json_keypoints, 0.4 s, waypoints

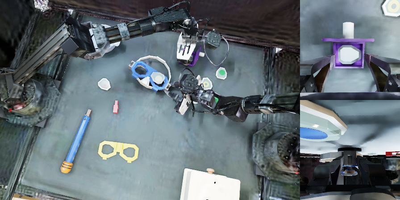R 149 -38 30, 29 83 -47, -94 33 0, 26. L 303 -85 26, -2 -27 -96, -100 7 0, 56. Camera -101 -10 727, 26 5 -96, 21 -98 1
{"right": {"points": [114.1, -137.9, 86.2, 170.4, -45.3, 29.8, 127.1, -30.2, 30.0]}, "left": {"points": [305.5, -52.4, 141.7, 265.0, -82.3, 26.3, 340.9, -87.8, 26.1]}}

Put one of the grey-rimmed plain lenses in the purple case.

{"right": {"points": [114.4, -138.0, 86.2, 158.5, -41.1, 29.8, 139.6, -34.6, 29.9]}, "left": {"points": [307.1, -45.8, 159.2, 265.0, -76.2, 43.7, 345.3, -80.7, 43.7]}}
